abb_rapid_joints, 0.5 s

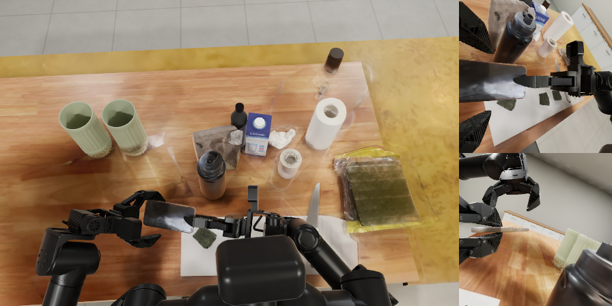R joints -1 -23 32 -126 -93 42 -13, 285 159 201, 24 96 -14, 36 -22 -91, 10. L joints 31 48 37 -142 8 5 -82, 288 217 220, 19 -68 -71, -90 18 -41, 95. Camera 8 52 1235, 43 -3 -90, -6 -100 0
T_ROB_R: MoveAbsJ [-1.0,-22.5,31.8,-125.7,-92.9,42.0,-13.0], vmax, fine, tool0;
T_ROB_R: g_MoveTo 9.8;
T_ROB_L: MoveAbsJ [31.0,47.7,36.5,-141.6,7.8,5.3,-82.3], vmax, fine, tool0;
T_ROB_L: g_MoveTo 94.6;

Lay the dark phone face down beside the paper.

T_ROB_R: MoveAbsJ [-5.0,-28.7,39.2,-132.1,-57.5,36.9,4.9], vmax, fine, tool0;
T_ROB_R: g_MoveTo 0.0;
T_ROB_L: MoveAbsJ [32.0,48.5,37.7,-141.9,8.8,5.6,-81.9], vmax, fine, tool0;
T_ROB_L: g_MoveTo 94.5;
